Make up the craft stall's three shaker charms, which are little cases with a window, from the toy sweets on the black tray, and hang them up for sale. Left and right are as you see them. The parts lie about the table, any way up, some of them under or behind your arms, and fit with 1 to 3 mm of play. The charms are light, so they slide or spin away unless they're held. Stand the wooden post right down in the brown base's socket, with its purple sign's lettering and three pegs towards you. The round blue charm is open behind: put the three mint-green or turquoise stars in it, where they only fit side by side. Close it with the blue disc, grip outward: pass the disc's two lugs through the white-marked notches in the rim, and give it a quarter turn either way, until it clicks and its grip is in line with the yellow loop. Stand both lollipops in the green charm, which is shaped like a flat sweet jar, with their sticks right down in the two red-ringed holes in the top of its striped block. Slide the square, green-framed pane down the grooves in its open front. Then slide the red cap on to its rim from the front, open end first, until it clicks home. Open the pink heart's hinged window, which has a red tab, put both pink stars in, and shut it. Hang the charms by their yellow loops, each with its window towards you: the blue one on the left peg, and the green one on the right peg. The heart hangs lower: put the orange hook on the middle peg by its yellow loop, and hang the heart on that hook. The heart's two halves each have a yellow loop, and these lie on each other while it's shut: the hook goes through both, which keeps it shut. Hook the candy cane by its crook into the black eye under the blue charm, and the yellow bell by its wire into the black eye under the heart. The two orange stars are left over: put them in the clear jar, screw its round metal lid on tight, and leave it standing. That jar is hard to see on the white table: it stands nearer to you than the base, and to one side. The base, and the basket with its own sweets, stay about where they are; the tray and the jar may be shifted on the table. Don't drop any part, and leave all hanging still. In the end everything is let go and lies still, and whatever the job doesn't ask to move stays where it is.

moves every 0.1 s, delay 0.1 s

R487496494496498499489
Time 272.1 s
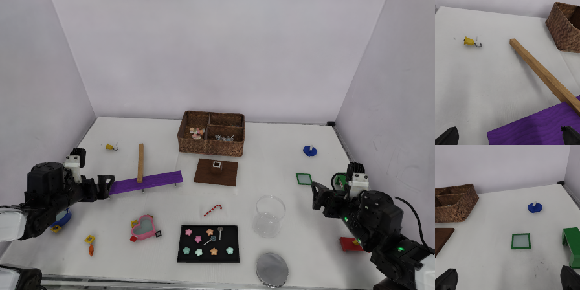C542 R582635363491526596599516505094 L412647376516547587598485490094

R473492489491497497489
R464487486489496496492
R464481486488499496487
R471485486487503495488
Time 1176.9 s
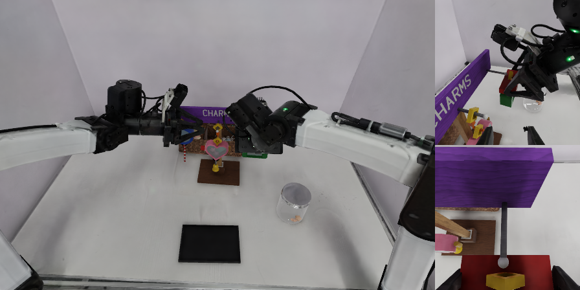C542 R531615385507569572600496495076 L494597379596517520521500402030

R498497501
R498498501
hold
hold
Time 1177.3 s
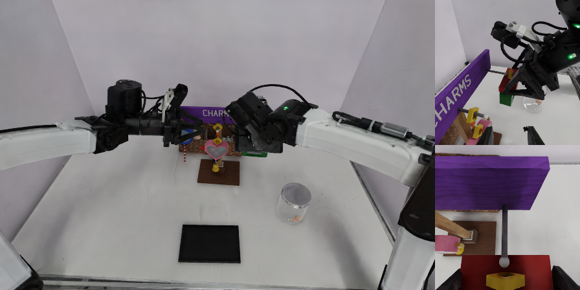C542 R530614386507568573600496495076 L494597379596517520521500402030

R499502500
R499502500
R499502500
R500502500
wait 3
R501501502500501500500
R503501505500502500500
R503501506
R503500506
R503499505
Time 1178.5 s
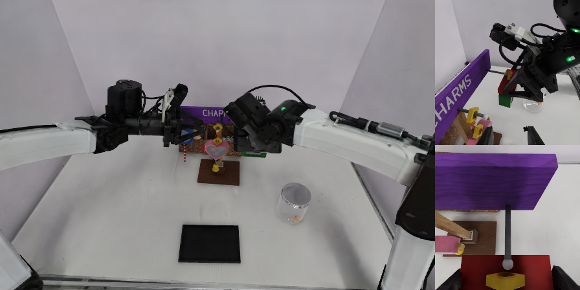C542 R530615386507568573600495495076 L494597379596517520521500402030

R503498506
R503498506
R504498507
R504498508
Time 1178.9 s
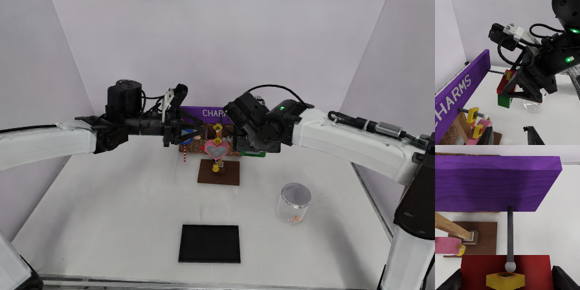C542 R529615387507568573600496494076 L494597379596517520521500402030

R505498508
R504498508
R504499508
R503500507
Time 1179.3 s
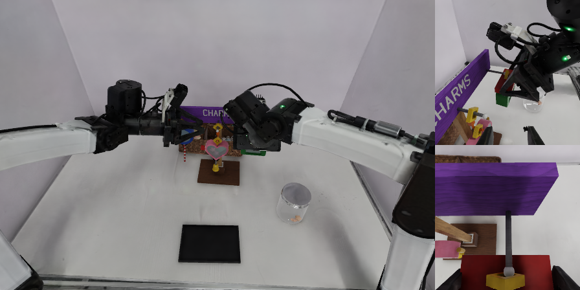C542 R530614388507568573600496493076 L494597379596517520521500402030

R503500506
R502500504
R502499504
R502499504
R502499504
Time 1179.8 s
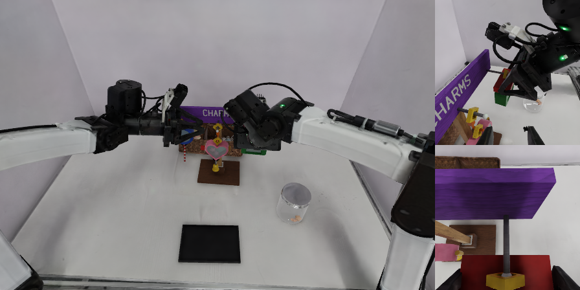C542 R530615388508568573600496493076 L494597379596517520521500402030

R501499503
R500499502
hold
hold
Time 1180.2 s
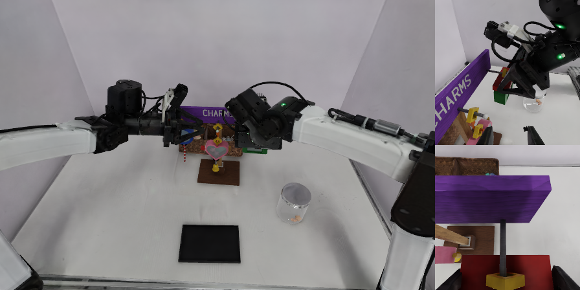C542 R531614389509568573600495493076 L494597379596517520521500402030

hold
R498501500
R498501500
hold
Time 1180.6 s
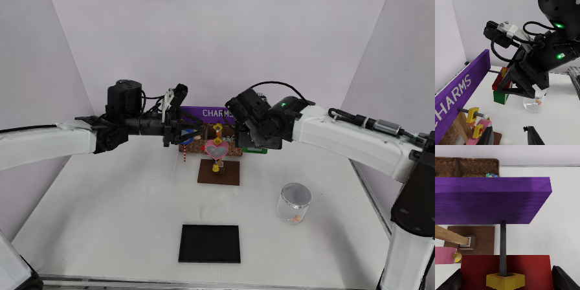C542 R531614389508568573600496493076 L494597379596517520521500402030

hold
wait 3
R500501502
R501501505
R501501508
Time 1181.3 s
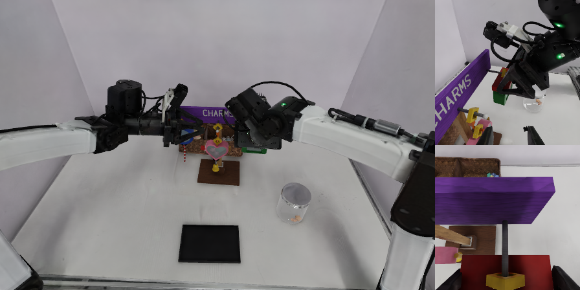C542 R531615390508568573600496493076 L494597379596517520521500402030

R501501510500499499500
R500501509
R500502507
R500501504
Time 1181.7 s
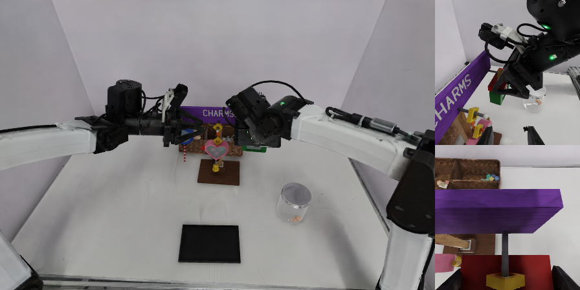C542 R531615392507568573600496494076 L494597379596517520521500402030

R501501502
R500501501
hold
hold
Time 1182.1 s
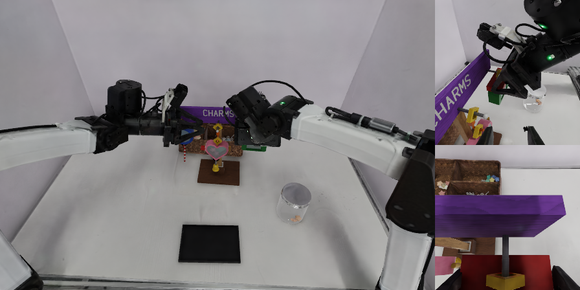C542 R531615393507568573600496494076 L494597379596517520521500402030

hold
R500501501499500500517
R500501500499500500517
R500502500499500500513
R501504498
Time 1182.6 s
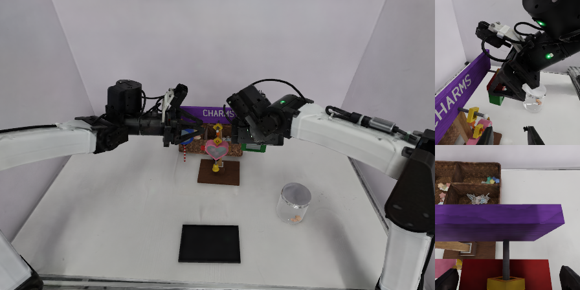C542 R531615393507568573600496494092 L494597379596517520521500402030

R501504498
R501504498
R501504498
R501504498
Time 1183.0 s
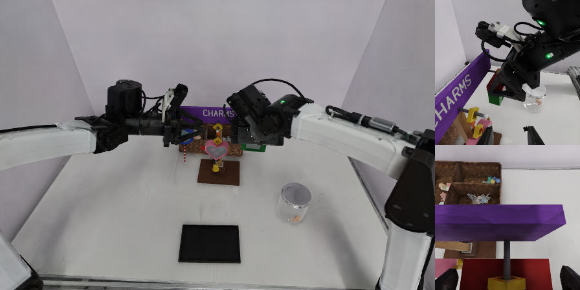C542 R531615393507568573600497494093 L494597379596517520521500402030

R501504498
R502504498
R502504498
R501503498
R501504498
R501503498
R501503499
R501502499
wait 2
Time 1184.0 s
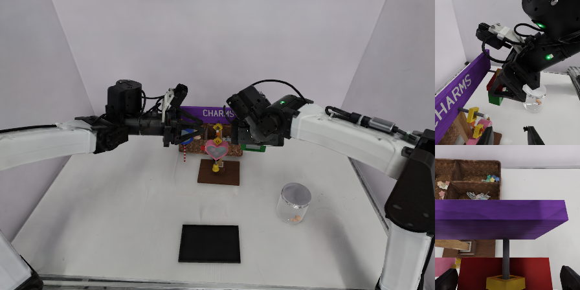C542 R531615393507568573600496494093 L494597379596517520521500402030

hold
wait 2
R498495495 L487498496
R496491490500499500500 L475496492
R495487486 L465494486
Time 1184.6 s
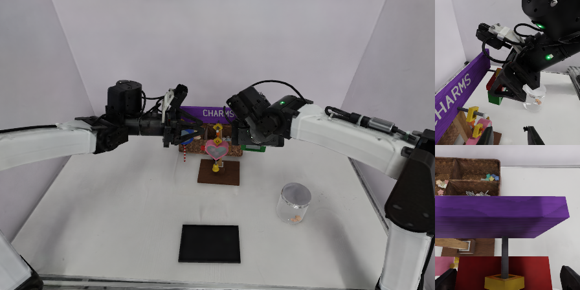C542 R531616392508569572600494494093 L492599378596518520520499402030

R495482484 L459487484
R494475479503500502500 L460485481
R495468476504501503500 L462489479
R499462469505502504500 L463495479
